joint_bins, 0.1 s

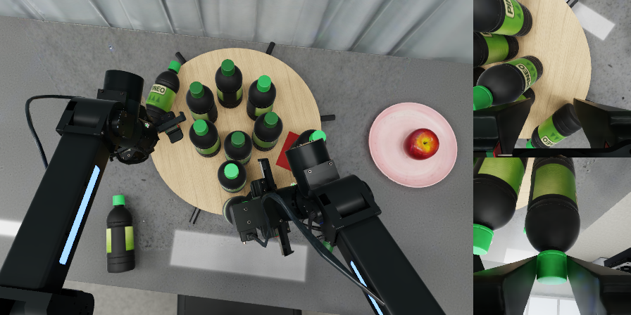R joints 20 109 82 -53 -41 -80, 320 -12 246, -11 67 -74, -97 -23 -6, 29. L joints -8 132 114 -66 9 -31, 467 165 194, 9 -19 -98, -40 89 -21, 57. Camera 314 1 853, 18 1 -98, 0 -100 -1

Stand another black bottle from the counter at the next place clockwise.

117 121 119 119 128 112 54 115 120 129 122 122 126 173
